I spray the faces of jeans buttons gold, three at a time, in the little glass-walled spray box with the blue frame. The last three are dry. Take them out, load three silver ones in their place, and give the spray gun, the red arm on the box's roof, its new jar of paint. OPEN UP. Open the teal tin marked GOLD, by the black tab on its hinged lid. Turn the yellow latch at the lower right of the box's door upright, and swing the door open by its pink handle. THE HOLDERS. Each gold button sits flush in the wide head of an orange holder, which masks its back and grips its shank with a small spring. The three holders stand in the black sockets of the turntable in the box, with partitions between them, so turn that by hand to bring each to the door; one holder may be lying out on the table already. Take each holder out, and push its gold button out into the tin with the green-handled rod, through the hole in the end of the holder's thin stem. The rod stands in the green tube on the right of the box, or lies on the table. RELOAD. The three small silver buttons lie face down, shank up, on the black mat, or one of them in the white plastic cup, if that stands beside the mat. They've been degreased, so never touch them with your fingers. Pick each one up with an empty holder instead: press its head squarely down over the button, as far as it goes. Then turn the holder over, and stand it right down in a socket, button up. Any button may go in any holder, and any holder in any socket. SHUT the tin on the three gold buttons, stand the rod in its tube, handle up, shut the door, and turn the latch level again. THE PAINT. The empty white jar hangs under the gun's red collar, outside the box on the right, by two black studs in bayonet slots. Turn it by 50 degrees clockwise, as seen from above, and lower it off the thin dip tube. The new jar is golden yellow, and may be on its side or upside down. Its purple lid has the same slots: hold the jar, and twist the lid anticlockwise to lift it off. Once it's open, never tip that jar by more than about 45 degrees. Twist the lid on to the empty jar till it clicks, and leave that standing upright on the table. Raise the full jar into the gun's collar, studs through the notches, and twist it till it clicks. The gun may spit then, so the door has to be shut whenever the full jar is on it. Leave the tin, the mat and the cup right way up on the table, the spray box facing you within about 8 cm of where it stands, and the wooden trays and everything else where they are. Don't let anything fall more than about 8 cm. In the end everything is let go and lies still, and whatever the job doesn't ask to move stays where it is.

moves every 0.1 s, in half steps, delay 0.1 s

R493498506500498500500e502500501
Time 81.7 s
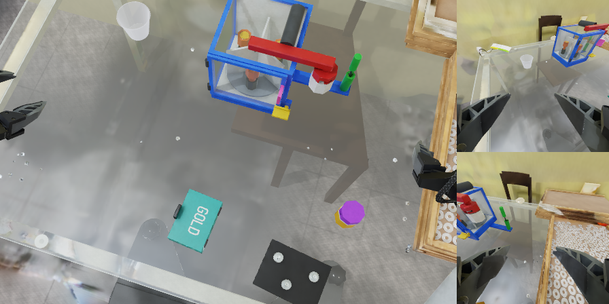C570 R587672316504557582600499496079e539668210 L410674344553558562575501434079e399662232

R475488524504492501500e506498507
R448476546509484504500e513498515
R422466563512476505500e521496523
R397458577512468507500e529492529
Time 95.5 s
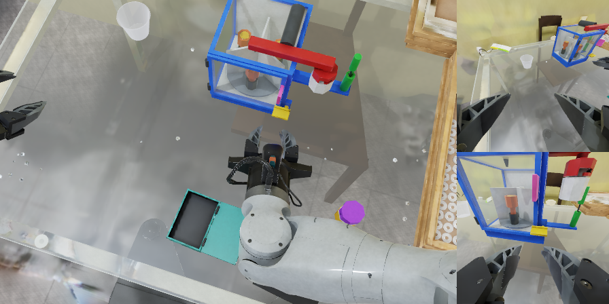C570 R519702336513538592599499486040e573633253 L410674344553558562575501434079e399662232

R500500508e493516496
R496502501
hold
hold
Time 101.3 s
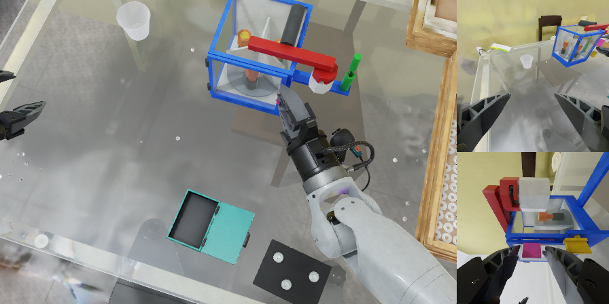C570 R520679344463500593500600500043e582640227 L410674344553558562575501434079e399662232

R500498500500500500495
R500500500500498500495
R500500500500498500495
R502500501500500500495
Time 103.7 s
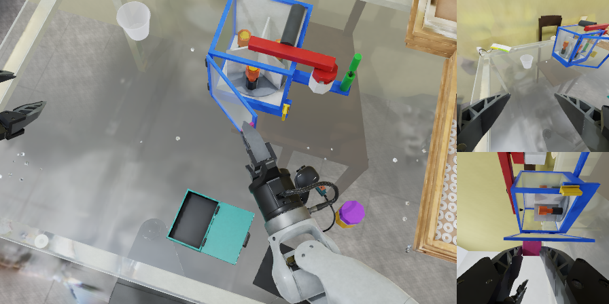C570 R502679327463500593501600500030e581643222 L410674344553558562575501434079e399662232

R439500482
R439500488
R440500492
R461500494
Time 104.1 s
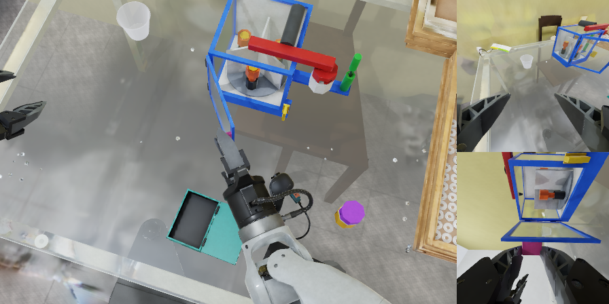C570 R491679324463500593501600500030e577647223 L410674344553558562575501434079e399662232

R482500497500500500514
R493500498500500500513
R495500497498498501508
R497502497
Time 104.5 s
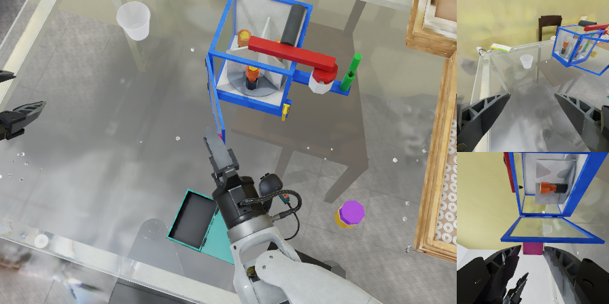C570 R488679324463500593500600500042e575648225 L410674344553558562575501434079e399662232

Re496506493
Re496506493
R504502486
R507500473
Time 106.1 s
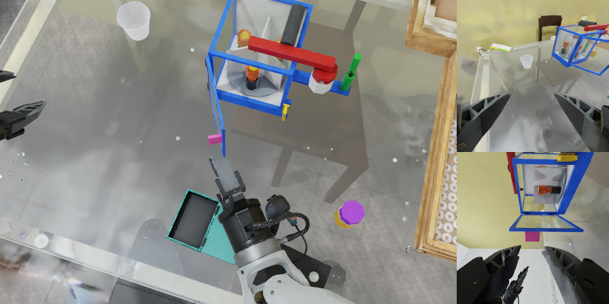C570 R491679314462501592500600500042e578646218 L410674344553558562575501434079e399662232

hold
hold
R522500504
R544500510
R559500517
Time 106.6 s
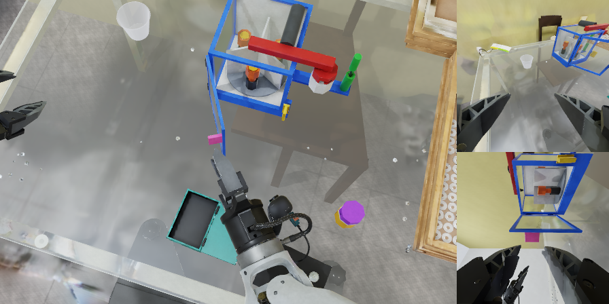C570 R491679314461500592500600499042e579646217 L410674344553558562575501434079e399662232

R559498519
R550498530
R539498541
R514496550
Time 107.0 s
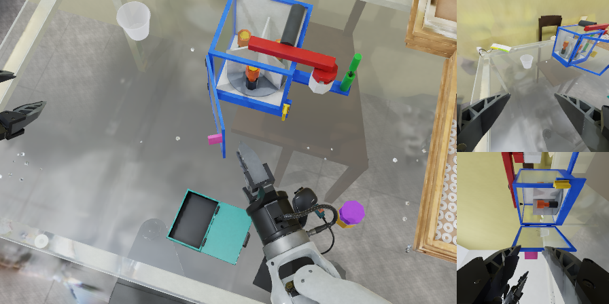C570 R503680319462501592500600499042e583641216 L410674344553558562575501434079e399662232

R495496557
R469494546
R458494535
R448496515
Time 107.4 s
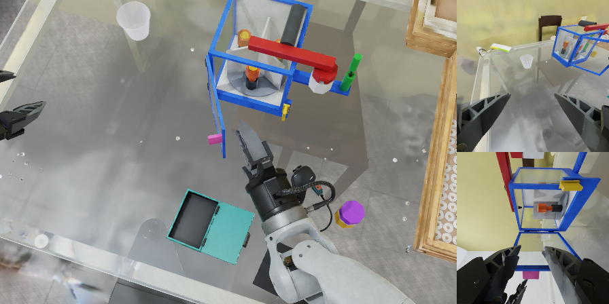C570 R502680327462501593500600499042e581643221 L410674344553558562575501434079e399662232

R442498502
R438502495
R438502495
R440502500
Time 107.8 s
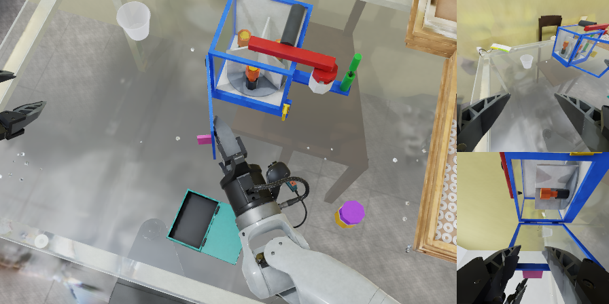C570 R490679329462500593501600500042e574648226 L410674344553558562575501434079e399662232

R440502507e459530516
R439500513e455530519
R445500520
R449498525
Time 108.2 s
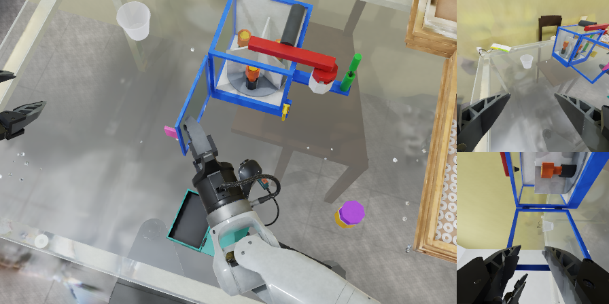C570 R480679330462501592501600500042e568653229 L410674344553558562575501434079e399662232

R454498528
R463498525
R473498522
R479498521
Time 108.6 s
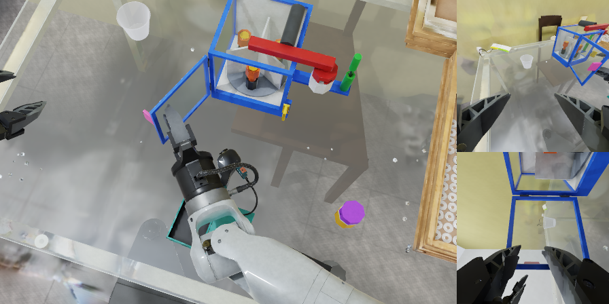C570 R470679335462501592500600500042e561656235 L410674344553558562575501434079e399662232

R480498518
R500474484
R519448451
R516462460
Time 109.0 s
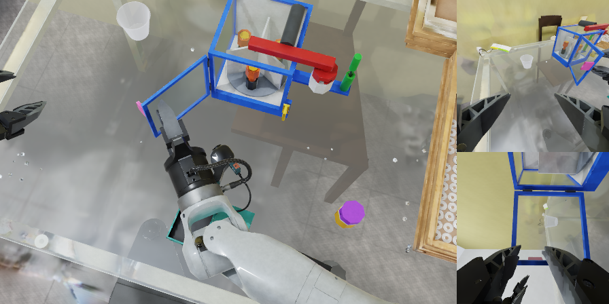C570 R468678336462501593500600500042e559656236 L410674344553558562575501434079e399662232

R504488486
hold
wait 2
R515506508500504484500
R527512515497508468500
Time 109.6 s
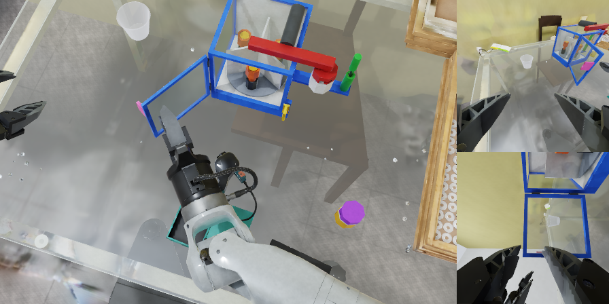C570 R471674331462502593503600499042e564654235 L410674344553558562575501434079e399662232

R530506519495506462500
R528502519495506462500
R531502520497506461500e511478524
R528504519498504463500e507484517
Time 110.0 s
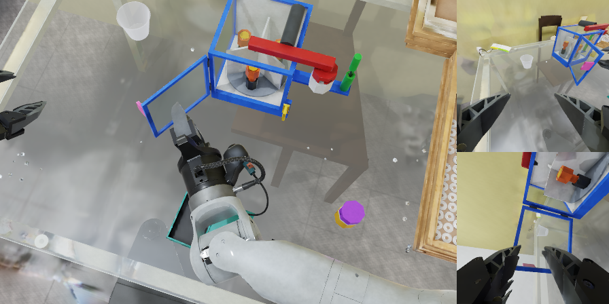C570 R476676334469514594526596495042e567648241 L410674344553558562575501434079e399662232

R531506520494508464500
R531506520495506462500
R524500520498504463500e496486524
R526504520495506462500e492496515
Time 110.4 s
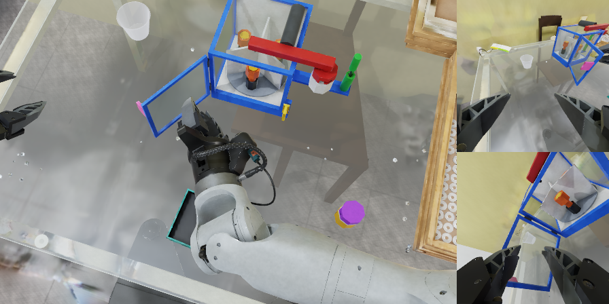C570 R484679338480526595555583489042e569643247 L410674344553558562575501434079e399662232

R526508520494508464500
R527506522496506464500
R527506522495506462500
R526506520495506462500
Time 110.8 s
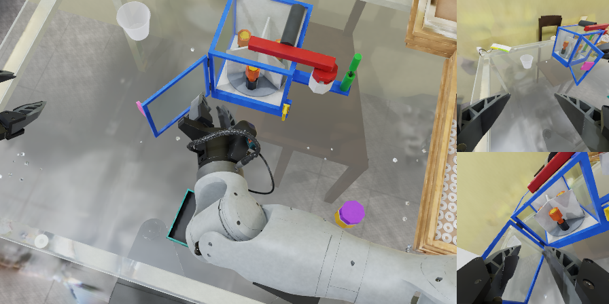C570 R491682342494534594574564482042e567641252 L410674344553558562575501434079e399662232

R524504520497504461500e482492524
R529508521495506462500e481494522
R528510519495508462500
R527506522495506462500
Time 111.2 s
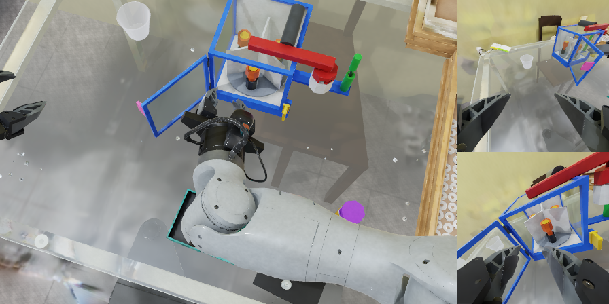C570 R497684345509537593588540476042e564638257 L410674344553558562575501434079e399662232

R514502513498502478500
R512500513499502482500
R517506510497504476500
R516504512497504476500e481508507
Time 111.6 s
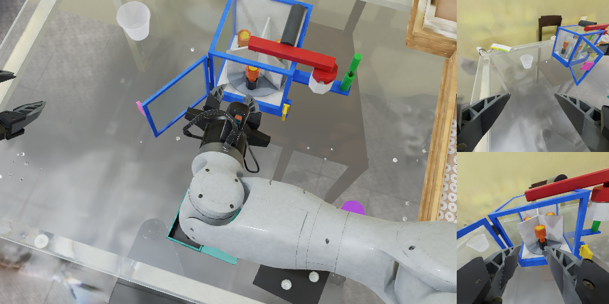C570 R502685348518536591593522472042e560637261 L410674344553558562575501434079e399662232

R507502509498502486500e489512499
R505504505497502490500
R507504504499502488500
R508502506499502488500
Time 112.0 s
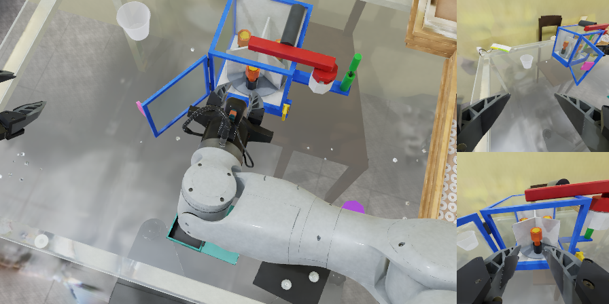C570 R504686350524535590595511470042e558638262 L410674344553558562575501434079e399662232

R508502506499502488500
R508502508499502488500e489512497
R506502507499502488500e488516495
R503504503498504494500
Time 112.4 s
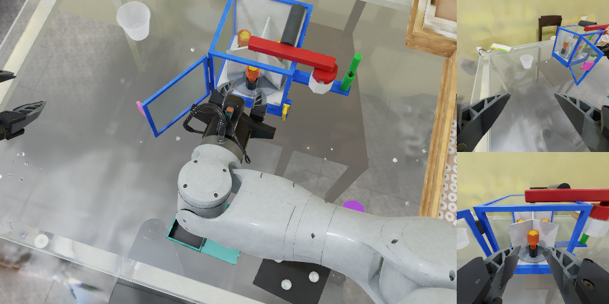C570 R507686351529533590595502469042e556638262 L410674344553558562575501434079e399662232

hold
hold
hold
hold
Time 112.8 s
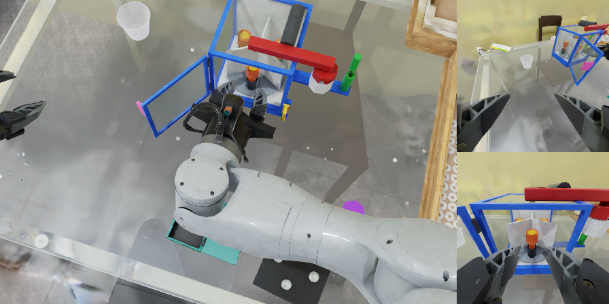C570 R507687351530533589595500468042e555639262 L410674344553558562575501434079e399662232

R506502521500498500500
R514504544500496500500
R522504556500496500500
R521502554500496500500
R514498535
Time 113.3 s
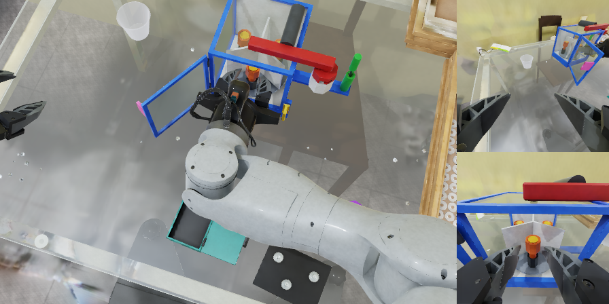C570 R509688359527534590596500471042e555638263 L410674344553558562575501434079e399662232

R506496515500500500460e499506496
R499498504500500500460e498508494
R500502500500500500472
R499504498500500500475
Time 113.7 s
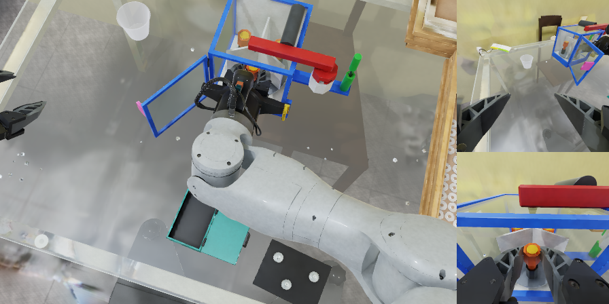C570 R511687363527534590596500471026e555638263 L410674344553558562575501434079e399662232

R499504498500500500475
R499504498500500500475
R499488498
R499474498
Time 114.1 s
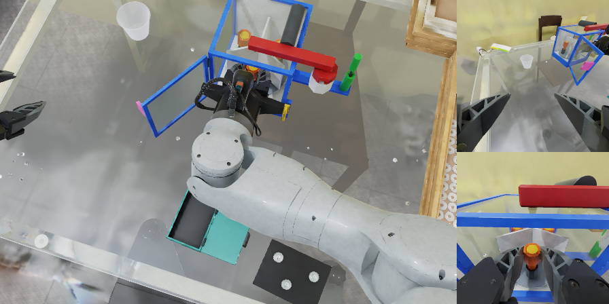C570 R510687363527533590596500471026e555638263 L410674344553558562575501434079e399662232

R501462502
R501456504
R501460504
R501466504
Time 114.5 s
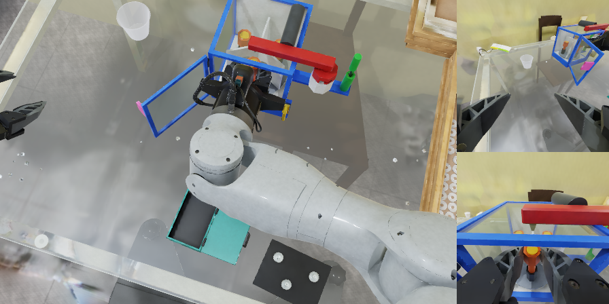C570 R510682362527534590596500471026e557636263 L410674344553558562575501434079e399662232

R503480503
R503488503
R502494501
R502494501e501506496
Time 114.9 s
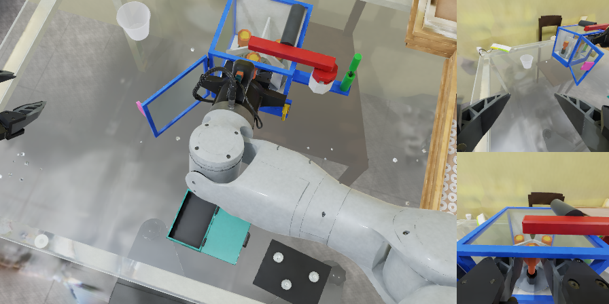C570 R510679362527534590596500471026e557635264 L410674344553558562575501434079e399662232

R502494501
hold
hold
hold
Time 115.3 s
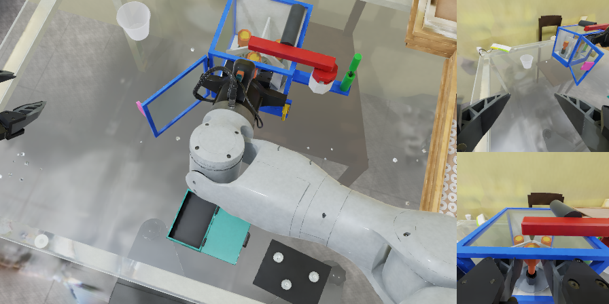C570 R510679362527534590596500471026e558636263 L410674344553558562575501434079e399662232

hold
R495506495496500507490e501506496
R477526477490504530490e501522483
R461544457483510557490e501540466
R448550442476516577490e502554449
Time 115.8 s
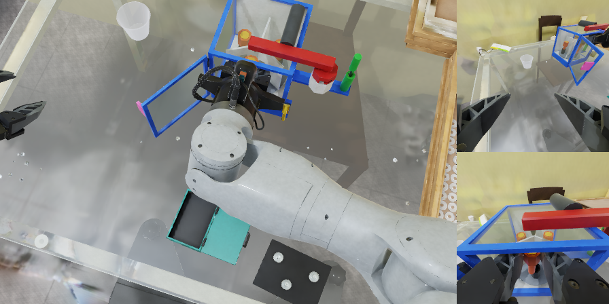C570 R508681360523541588594513469026e558639260 L410674344553558562575501434079e399662232

R450548433474520586490e501562435
R459522443481526586490e501558431
R475510449482528578490e502550433
R487500462488524560490e501538444
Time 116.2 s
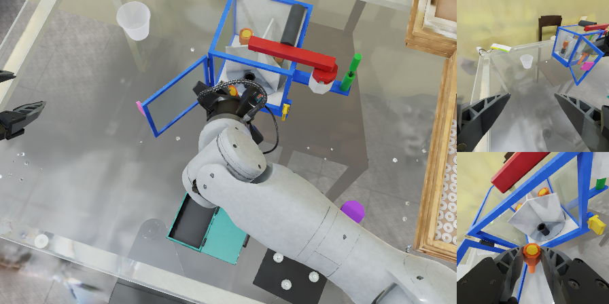C570 R498688348504563578567556451026e558649250 L410674344553558562575501434079e399662232

R498498478493516535490e499524461
R501502489496506516490e499512482
R501502498
hold
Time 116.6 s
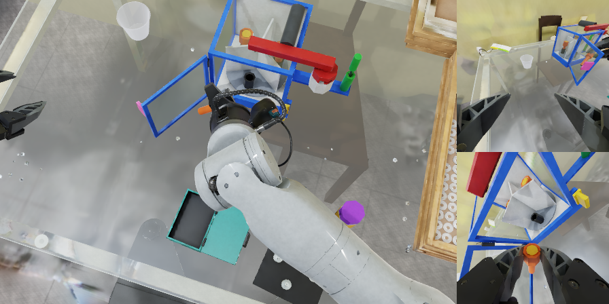C570 R497687344496566575548567443026e558653243 L410674344553558562575501434079e399662232

hold
hold
R494504493497500505490e496506495
R479512477491502519490e490516478
R459520458482504538490e480532458
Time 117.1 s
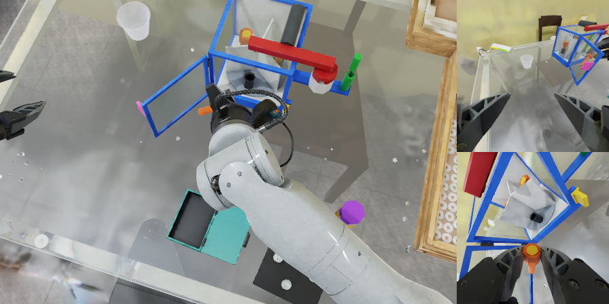C570 R496688343494568573545567442026e558655241 L410674344553558562575501434079e399662232

R446522440476508556490e470542438
R446514432473514568490e462546417
R457506429471518573490e456544404
R475496432471522575490e454538397
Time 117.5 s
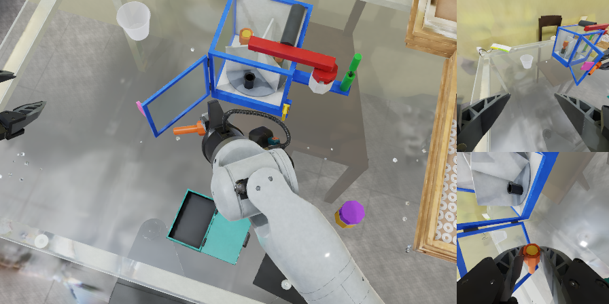C570 R486691332469572563513568428026e552662228 L410674344553558562575501434079e399662232

R496492441474526572490e455528392
R515490448480528562490e458518395
R527492457483526550490e463508406
R528494467488522539490e469502428
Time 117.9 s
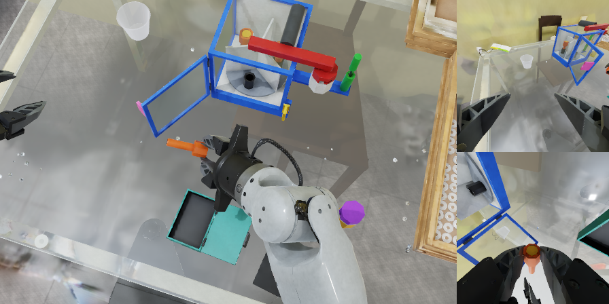C570 R485688320447561559470551420026e544667209 L410674344553558562575501434079e399662232

R521498479494516523490e481500453
R507500490496506509490e490500480
hold
hold
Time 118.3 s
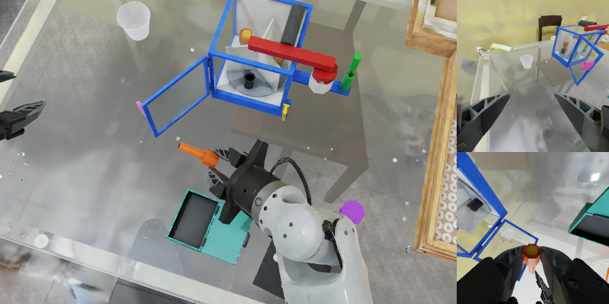C570 R489688317444556561456543421026e541667201 L410674344553558562575501434079e399662232

hold
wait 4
L513506496499502496500e503502495
L550524484496506485500e514504484
L594544465491512469500e528508467
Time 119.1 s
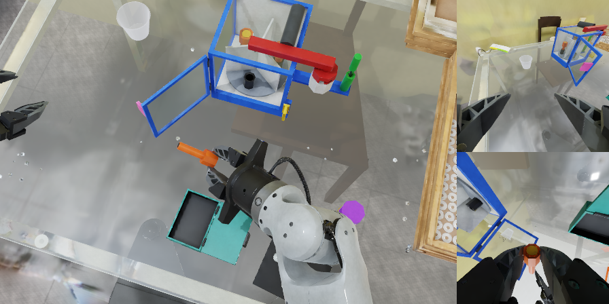C570 R489688317443556561456542421026e541667201 L413675343555557561575498433079e400662231

L632556446487514454500e541508453
L655552431484512442500e552506442
L667542422482510435500e559502436
L663524421479506431500e561496435
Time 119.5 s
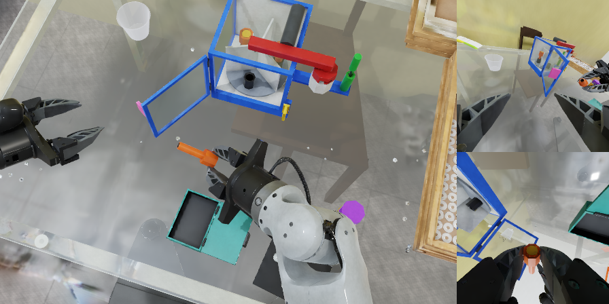C570 R489688317443556561456542421026e541667201 L440683333577537552563468429079e408663222

L650506427477500432500e562492439
L626494438478496436500e558488442
L602488448480494443500e550486450
L571490463482492457500e539486462
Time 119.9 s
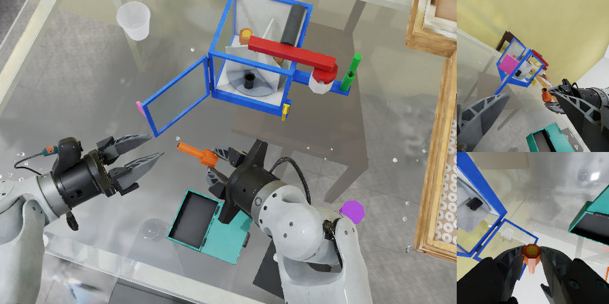C570 R489688317443556561456542421026e541667201 L468682320587503550539433436079e420662211

L542494478487494475500e526490476
L518500489495498491500e510496491
L505500496
hold
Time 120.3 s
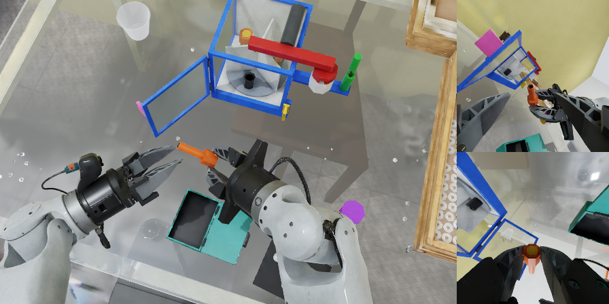C570 R489688317443556561456542421026e541667201 L476681316585493553530424442079e425660206

hold
hold
R495500497 L500500500500500500460
R490502494502498501490 L500500500500500500460
R487502491503498503490 L500500500500500500464
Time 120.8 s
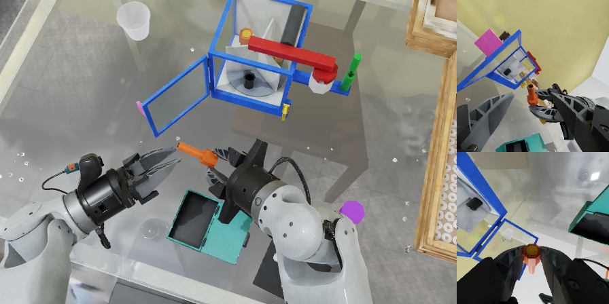C570 R488688317443555561456543421026e540667200 L476681316585493552530424442056e425660206

R489504491 L500500500500500500483
R489504491499498504490 L500500500500500500494
R488502493
R492504494
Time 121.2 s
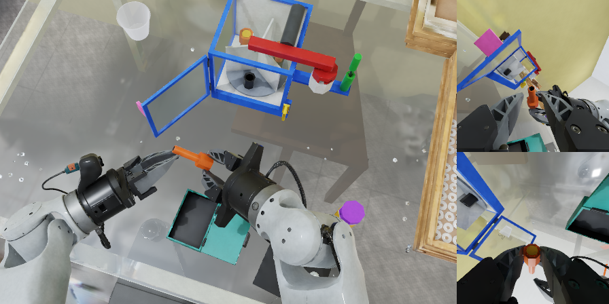C570 R486688315441553561456542421026e540667199 L476681316585493552530424442030e425660206

R492502494501500502490
R492502494503498503490
R490502493
R492504492
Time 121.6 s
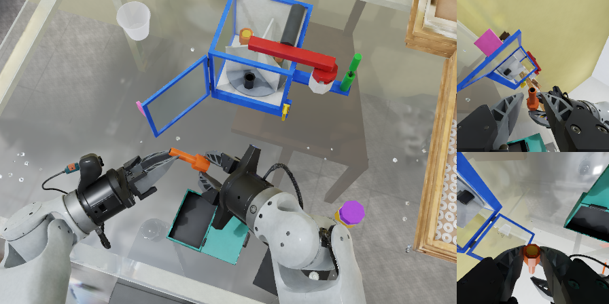C570 R485688315440552561456542421026e539667198 L476681316585493552530424442030e425660206

R492504492501498502490
R490502494
R492504494501500504490
R492502494
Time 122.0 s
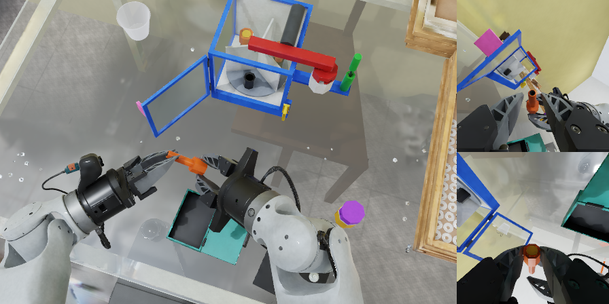C570 R484688314438550561456542421026e539667197 L476681316585493552530424442030e425660206

R494504493
hold
hold
hold
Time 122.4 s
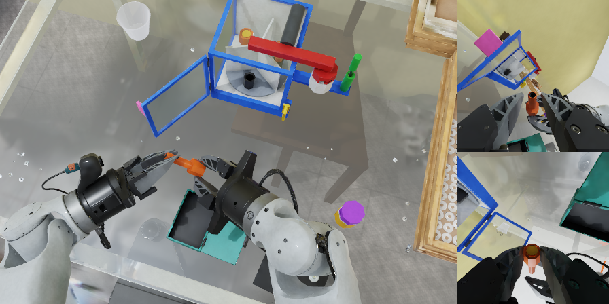C570 R483689313438549561456542421026e538667196 L476681316585493552530424442030e425660206

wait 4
L500500500500500500470
L500500500500500500470
L500500500500500500483
L500500500500500500487
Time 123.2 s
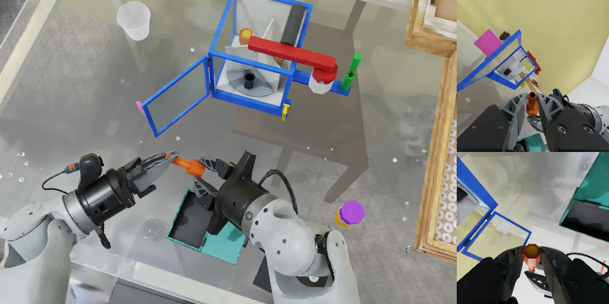C570 R483689313438549561456542421026e538667196 L476681316585493552530424442014e425660206

L500500500500500500487
L500500500500500500487
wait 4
R500500500500498500517
R500500500500498500517
R501500502500500500514
hold
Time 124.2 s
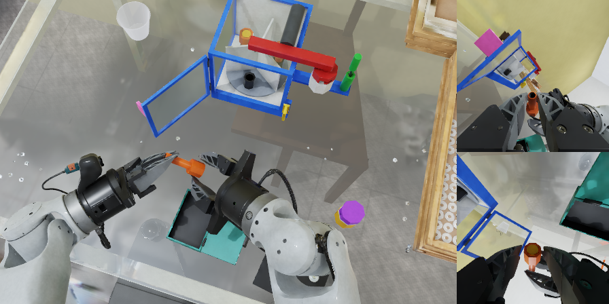C570 R482688313438549561456542421040e539667196 L476681316585493552530424442014e425660206

hold
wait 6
R514504506504498493500e509500504
R554516522516496475500e529496508
R607524541530492450500e558488515
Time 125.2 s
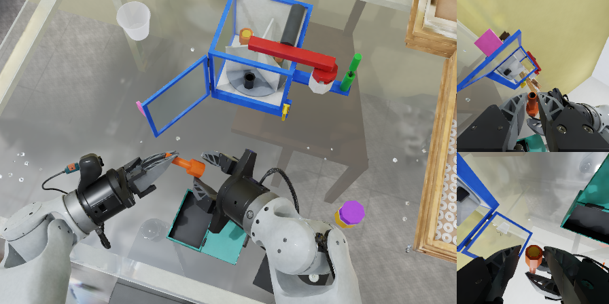C570 R485689314439550561459546422041e541666197 L476681316585493552530424442014e425660206

R657524556538490429500e581480521
R683512561543484415500e594470523
R695496557539478410500e596462525
R691482550532474414500e592456524
